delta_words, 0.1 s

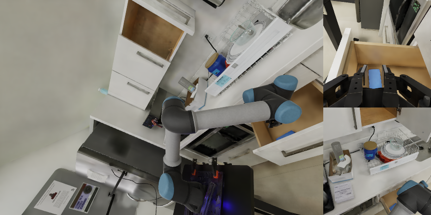R -23 701 660, -63 67 38, 43 -10 90, 28. Camera 551, -31 16 94, 45 89 0

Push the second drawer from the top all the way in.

R right 3 up 56 near 54 tipaway 10 tipright 13 close 28
